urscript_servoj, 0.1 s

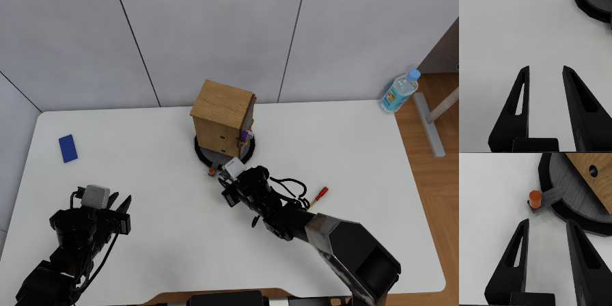R joints 41 113 -59 -22 -2 0, 376 -14 77, 66 52 -55, 62 -78 1, 35. L joints -18 71 -41 1 2 -1, 297 239 168, 81 -23 -54, -27 -96 0, 32. Camera 72 -12 879, 42 -1 -91, -5 -100 -1
servoj([0.7155, 1.9694, -1.0219, -0.3850, -0.0347, -0.0014]) # right
rq_move(163) # right
servoj([-0.3225, 1.2307, -0.7215, 0.0124, 0.0400, -0.0212]) # left
rq_move(172) # left

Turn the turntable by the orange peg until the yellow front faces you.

servoj([0.7234, 1.9968, -1.0670, -0.3620, -0.0248, -0.0029]) # right
rq_move(160) # right
servoj([-0.2879, 1.2027, -0.7307, 0.0391, 0.0227, -0.0153]) # left
rq_move(171) # left
